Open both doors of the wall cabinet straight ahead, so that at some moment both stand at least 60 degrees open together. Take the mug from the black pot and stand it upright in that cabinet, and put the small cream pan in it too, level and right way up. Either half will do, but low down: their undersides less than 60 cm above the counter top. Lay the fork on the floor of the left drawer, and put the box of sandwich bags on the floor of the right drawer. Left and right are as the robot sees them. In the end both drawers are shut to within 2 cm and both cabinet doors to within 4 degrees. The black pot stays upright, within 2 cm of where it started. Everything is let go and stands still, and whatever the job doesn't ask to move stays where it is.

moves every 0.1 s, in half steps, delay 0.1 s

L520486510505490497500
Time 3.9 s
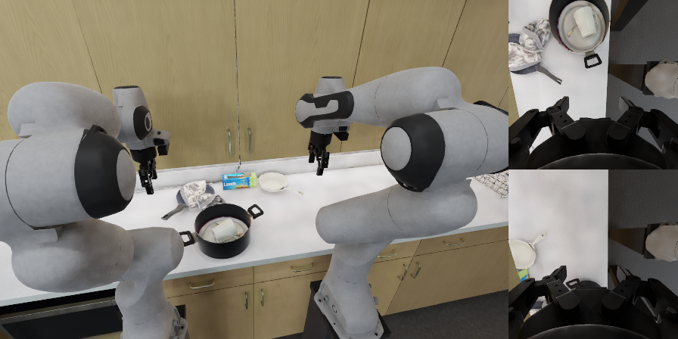C532 R556632459497600500514500401085e578547343 L411633431501600499519499402085e432546316

L541472519509478494500
L566458528517466489500
L579450531519460488500
L563460519516470491500
L560460517517468489500
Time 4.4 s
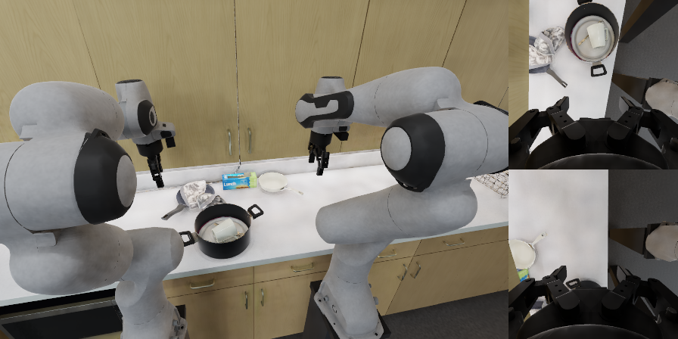C532 R556632459497600500514500401085e578547343 L419628436505600506534504406085e433547314

L561460519517462487500
L566456524519456486500
L570454527521454486500
R481484502503512505500 L572452527522454484500
R462468506506526509500 L570452527522452484500
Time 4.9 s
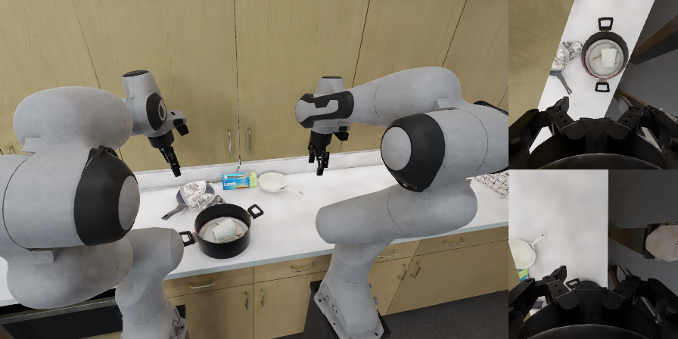C532 R556632460497600500514500401085e578547343 L431620441510598519556510418085e435549310

R439452508509538514500 L570454529520452484500
R425440507511544517500 L571454531520452484500
R418436503513548517500 L573454534520452484460
R418434501512548519500 L572454536520452482460
R420436502512548519500 L571456540520454482460
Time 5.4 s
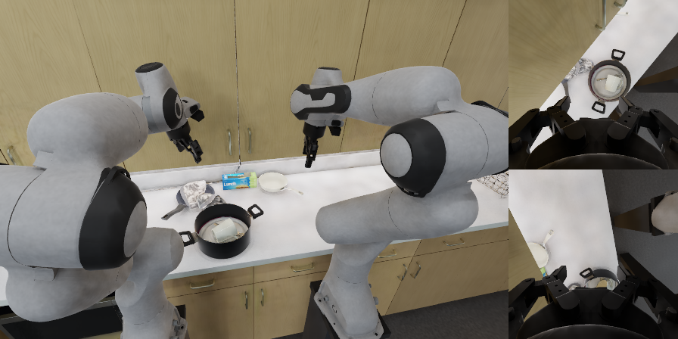C532 R546624462490599506491506401085e577548341 L445611448512593535578513439076e439552307

R424440502512546519500 L569458541520454482469
R443456500509536514500 L546470532515464487483
R447460501507534514460 L546472534513466486495
R444460505507536516460 L549470539513464484500
R452464506507534514460 L545474538513468486500
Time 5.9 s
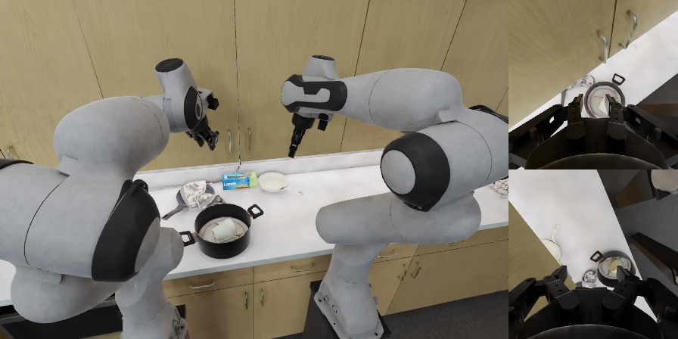C532 R533614463484597516466510406076e575550337 L458604455511587547591510460038e443553307

R447460507507536514469 L554476546513468486500
R443458506507538516483 L558478553513468484500
R452462506507534514495 L550482552512472484500
R445458509507536516500 L548492555510476484500
R438454512508542518500 L544502560508478483500
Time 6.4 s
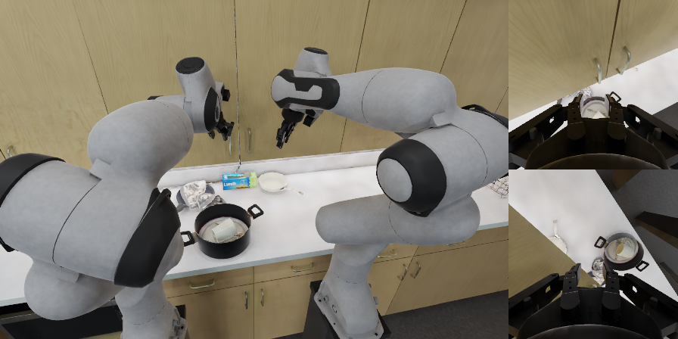C532 R523606465480595524447510416038e573550336 L468598461508581558598506479038e449554308

R429448516510546521500 L532522562503484486500
R427448515510546521500 L522538560500490490500
R447462511507534516500 L512536550497496493500
R455468511505532515500 L508542549497498493500
R461474510503530515500 L509542547497498493500
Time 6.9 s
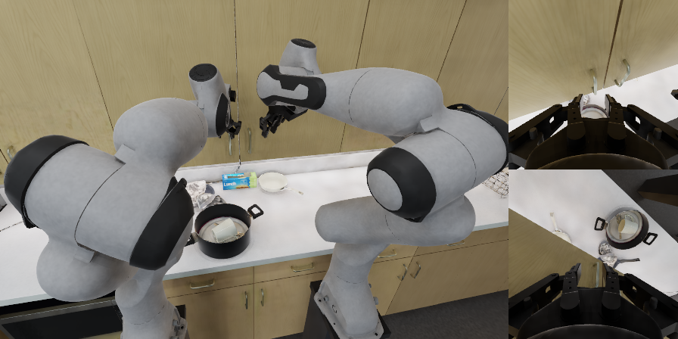C532 R510598468477591534428508431038e569551335 L473602469507579561599503486038e453552314

R463476513503528515500 L509544545497498493500
R465478511503524513500 L509542543497498495500
R476486509502518511500 L507532534497498495500
R478488508500514508500 L508526530497498495500
R480492506500514508500 L508520528
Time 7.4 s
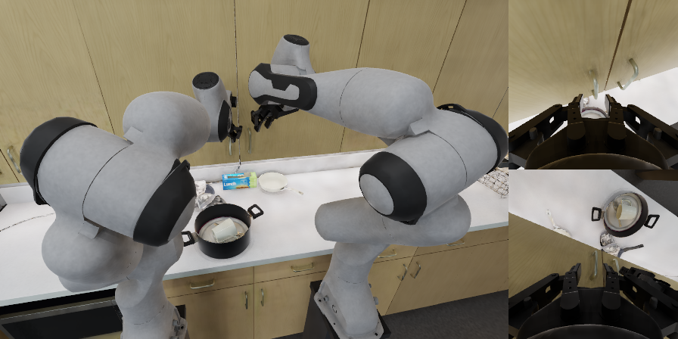C532 R505594470476589540419504442038e566551335 L473608473507579560599502486038e453549321

R480492508500514508500 L508520528
R478492508500514508500 L506522528
R478492508500512508500 L506524528
R478492508500512508500 L506524528
R482494508500510508500 L505520526
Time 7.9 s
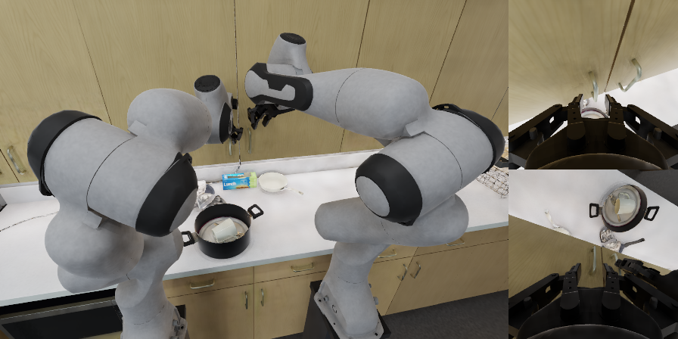C532 R502592470476588542415503447038e564551335 L474610476507579560599502485038e453548324

R486498507501508506500 L505516524
R491500506499506504500 L504510519
R491502504499506504500 L505508517
R491502504499504504500 L505508515
R491502504 L503508515
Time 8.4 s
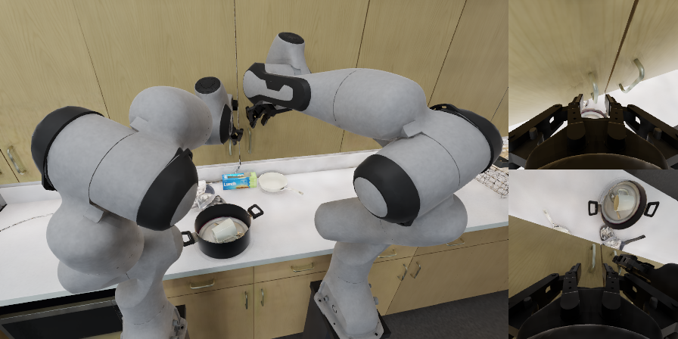C532 R501591471476587543414502449038e563552335 L474612477507580560599502486038e453547326

R493502503 L503508515
R495500503 L502506511501500496462
L503502507500500498462
L502500500500500498464
L500500498500500500478
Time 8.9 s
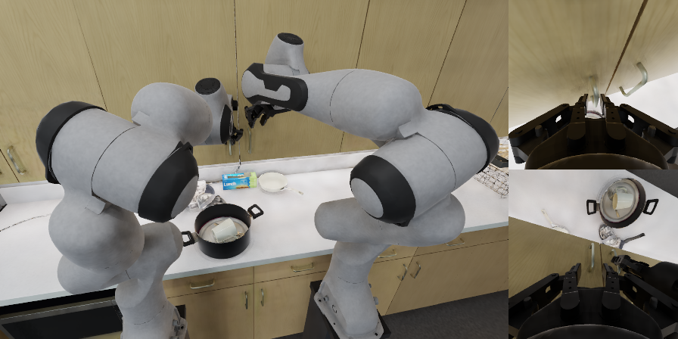C532 R500591471476587543413501450038e562552335 L475613479508580560599500486015e452546328

L493498496500500500492
L491496494500500500492
L491496494500500500492
L491496494
L491496494
L491496494
L491496494
L491496494
L491496494
L491496494
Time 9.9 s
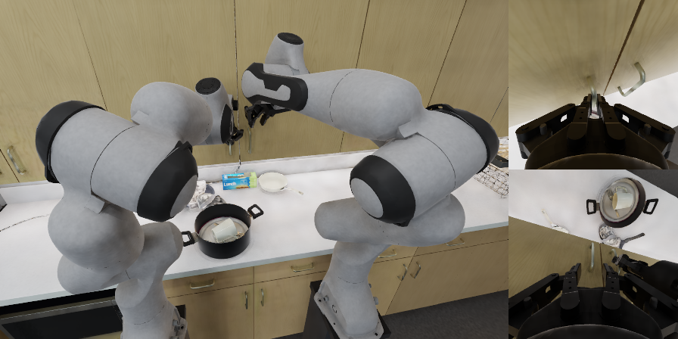C532 R500591471475587543413500450038e562552335 L475613479509580560599499486008e452546329

L491496496
L490496498
L490496498
L490496500
L490496500
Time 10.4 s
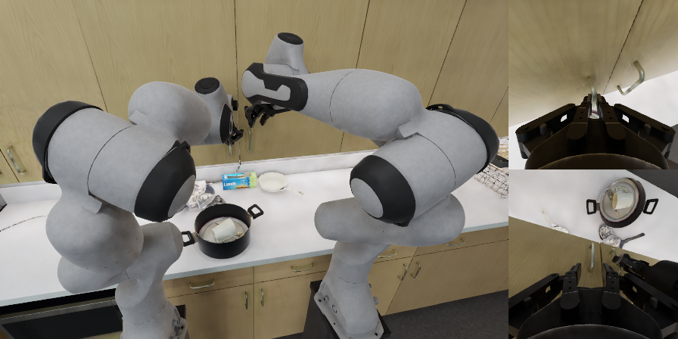C532 R500591471475587543413500450038e562552335 L475613478510580559599499485008e451546328

L490496500
L490496500
L490496500
L490496500
L490496500
L490496500
L490496500
L490496500
L490496500
L492496470502510502492
L494496440502522502492
L494496411504530503492
L494496392504534503492
L492496394504530503492
R496516507 L486496391504530503492
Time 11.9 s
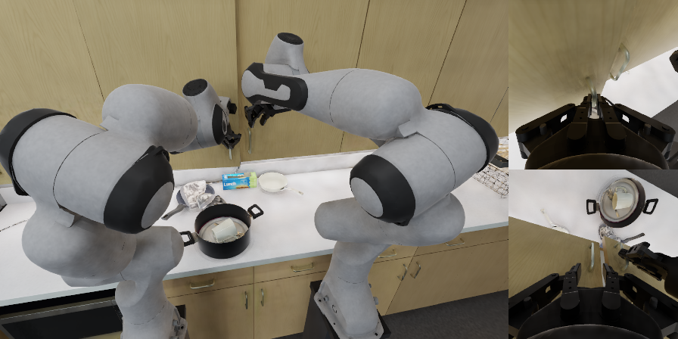C532 R500591471475587543413500450038e562551335 L476613469520580556595498468008e444546321

R491532514 L482496390504530503492
R490544520 L482496400504528503492
R487558524 L476496401506530501492
R486568526 L474496400506530501492
R487564524 L473496406506528501492
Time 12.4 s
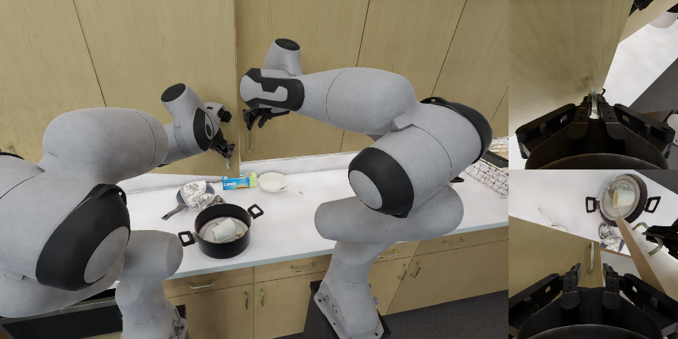C532 R498596475475587543414500450038e562550339 L475613451532580550586498448008e434553305

R489566524 L467496405504530501492
R490564527 L463496402504532501492
R493560525 L464496411504528501492
R495554523 L460496410506528501492
R497548524 L456496409506528501492
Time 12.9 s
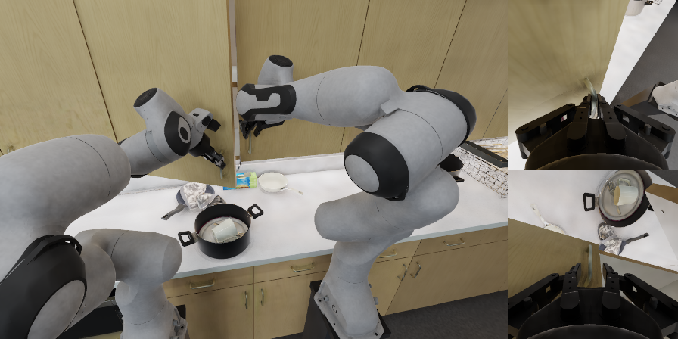C532 R494607479474587542414499449038e561546345 L471613434543580542571498430008e424563291

R500540520 L457496415504526501492e476594428
R505528515 L450496416504528501492e484598431
R509518508 L446496415504528501492
R511510504 L449496422504526503492
R512506502 L443496423504526503492
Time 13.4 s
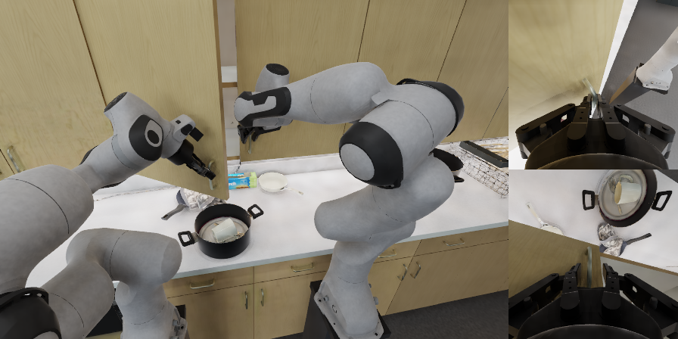C532 R493612482474587542414499449038e559544350 L464613419552579531553498415008e418577281

R512504501 L439496422504526503492
R512504501 L442496428504524503492
R512504501502504498463 L437496430504526503492e517564469
R511502498502502498463 L433496429504526503492e522554474
R509500498502502498464 L436496435503524505492
